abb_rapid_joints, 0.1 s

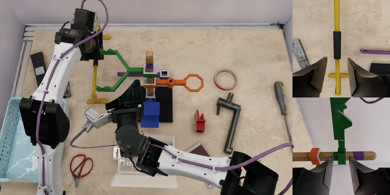R joints 67 105 67 38 58 -90, 334 46 275, 99 15 -1, 1 -1 100, 35. L joints -11 134 129 -55 -6 -11, 538 213 123, 51 1 -86, 3 -100 0, 42. Camera -7 1 983, 40 2 -92, 0 -100 -2
T_ROB_R: MoveAbsJ [66.7,105.3,67.4,38.4,57.6,-89.6], vmax, fine, tool0;
T_ROB_R: g_MoveTo 34.7;
T_ROB_L: MoveAbsJ [-10.9,133.9,129.0,-54.8,-6.5,-10.7], vmax, fine, tool0;
T_ROB_L: g_MoveTo 42.0;

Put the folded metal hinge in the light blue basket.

T_ROB_R: g_MoveTo 34.2;
T_ROB_L: MoveAbsJ [-10.8,134.4,129.4,-55.4,-6.3,-10.6], vmax, fine, tool0;
T_ROB_L: g_MoveTo 43.3;
